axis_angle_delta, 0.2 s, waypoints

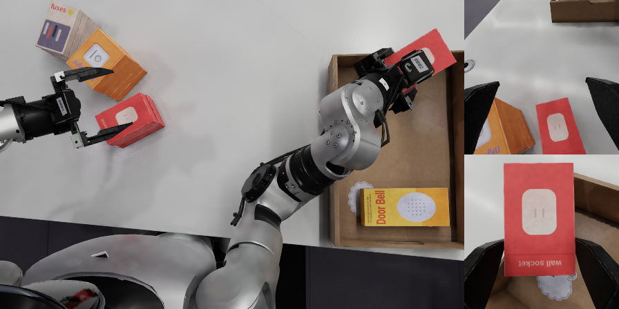R 317 -372 111, 46 -57 -69, -85 -51 -14, 58. L 272 54 167, 34 -79 -51, -94 -29 -18, 77. Camera 147 -198 740, 7 13 -99, 1 -99 -13

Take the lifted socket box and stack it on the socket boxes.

right position: 3.2 4.6 1.3; rotation: -0.45 -0.35 0.82 28.5; gripper: 4.0
left position: 1.4 -2.3 -0.6; rotation: 0.71 -0.65 -0.26 7.7; gripper: 7.8
